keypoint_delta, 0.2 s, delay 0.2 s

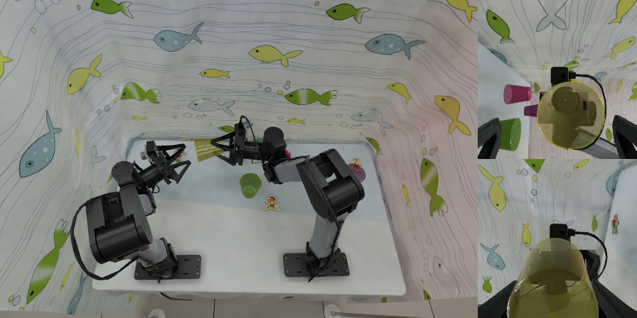R -61 688 436, -100 -1 9, -1 100 3, 61. L -163 704 412, 79 0 62, 0 -100 1, 98. Camera 891, 1 87 50, 100 -2 0

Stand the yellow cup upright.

R503511500498509497501500491 L501497502506498493506498495
